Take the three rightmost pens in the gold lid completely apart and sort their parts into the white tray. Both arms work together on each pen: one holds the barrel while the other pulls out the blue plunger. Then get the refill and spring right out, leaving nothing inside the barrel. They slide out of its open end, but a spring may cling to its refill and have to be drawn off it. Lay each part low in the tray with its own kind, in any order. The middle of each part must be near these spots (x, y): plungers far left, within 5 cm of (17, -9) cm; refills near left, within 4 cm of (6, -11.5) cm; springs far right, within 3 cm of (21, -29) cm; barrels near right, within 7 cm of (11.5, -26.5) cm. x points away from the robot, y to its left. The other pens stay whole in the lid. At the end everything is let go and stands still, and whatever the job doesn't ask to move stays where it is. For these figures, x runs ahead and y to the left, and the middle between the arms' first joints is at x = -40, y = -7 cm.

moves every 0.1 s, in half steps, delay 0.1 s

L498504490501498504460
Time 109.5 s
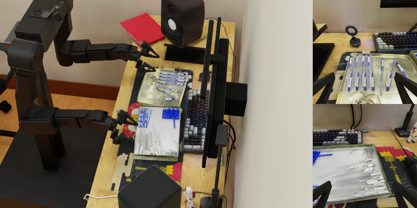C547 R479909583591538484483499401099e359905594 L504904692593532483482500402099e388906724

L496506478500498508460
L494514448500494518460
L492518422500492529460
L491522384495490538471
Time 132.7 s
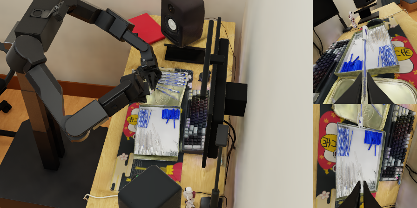C547 R490886609535591524593464502020e422854545 L498911652512523404406535497008e445872754

R525574523544502493500e463574520 L495514566518496498493
R524590530550504496500e461584528 L496514591538494494493
R527592531550502496500 L494512593553492491493
R524570528542502498500 L485504556559494488493
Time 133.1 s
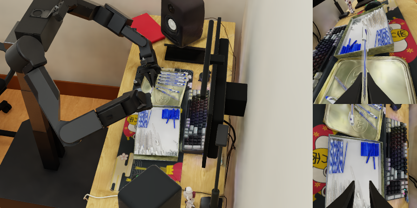C547 R495900614541575552590458490023e415864547 L499917667518548414407537501008e443869760

R520556516529504500500 L478508525565494487493
R516534509516504499500 L476492491551496490493
R512524510512502500500 L475476468539498492493
R506518511508500498500 L489462464535500493493
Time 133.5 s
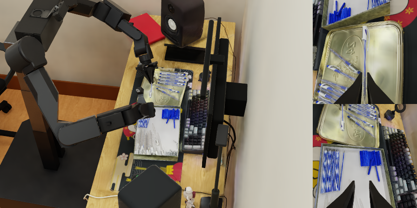C547 R498907616543566562589458483023e413870550 L496921674528579446409539510008e443866762

R504516509 L493456465536502495493
R502512510 L500462478531504494493
R504510509 L500470482525506495493
R504508509 L498482488516504499493
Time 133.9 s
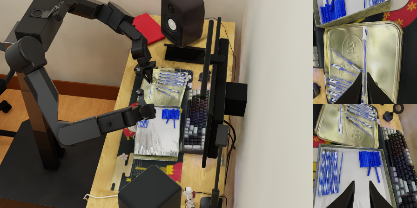C547 R499908615543565563589458482023e413870550 L495916671530590467409537519008e449866756

R502506510 L500484488510504498493e511500484
R502506508 L499488494505502497493e506502491
R502504510 L500490490
R502506508 L500494500500502500493
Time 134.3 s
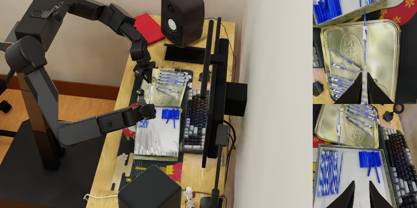C547 R499909616543565563589458482023e413871551 L495916669530591471409537521008e451866753

R501504504 L499498506
L502512520496502499493
L503522536494500499493
L501528547484498503493
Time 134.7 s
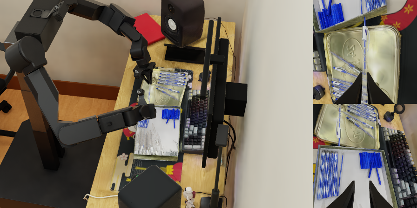C547 R499909617543565563589459482023e413871551 L494917669529588463410539522008e448866756

L504526548474496503493
L506516540478494502493
L502512532486496501493
L504506518490498500493
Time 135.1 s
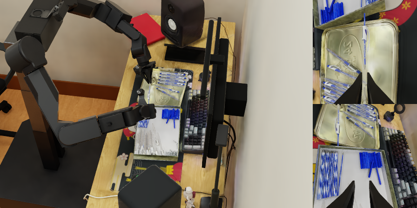C547 R499909617543565563589459482023e413871551 L495920672528582450410540515008e444866761

L502506520496498501493
L504504520
L504502520500498500493
L504502518
